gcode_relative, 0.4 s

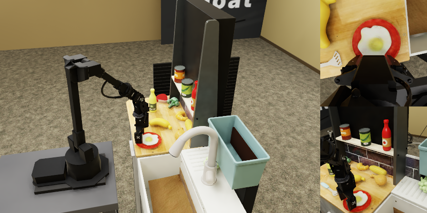R 196 132 23, 0 1 -100, -23 -97 -1, 56. Camera 126 -692 661, 15 84 -53, 98 -18 -1

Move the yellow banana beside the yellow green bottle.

G91 G1 X-8.1 Y2.6 Z44.0 A0.2 B-0.1 C0.0 S56.0
